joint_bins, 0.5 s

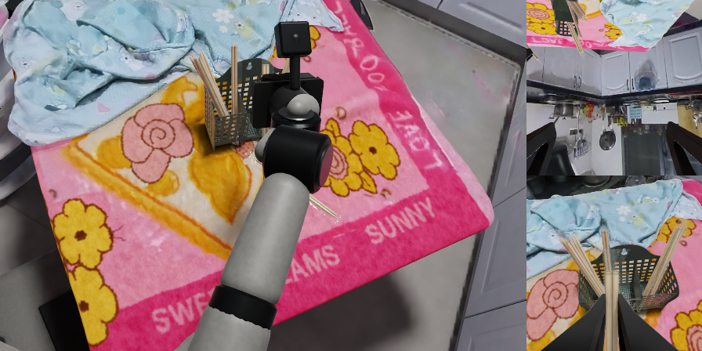R joints -31 30 -32 -105 25 39 -43, 531 37 257, 23 81 -54, 95 -31 -6, 9. L joints 47 72 125 -141 11 -69 -75, 274 258 450, 78 3 -62, -2 100 1, 89. Camera 226 -291 788, 35 32 -88, 84 -52 15

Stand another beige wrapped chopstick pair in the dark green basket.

126 71 153 194 122 83 122 13 128 128 128 128 128 128 128 252
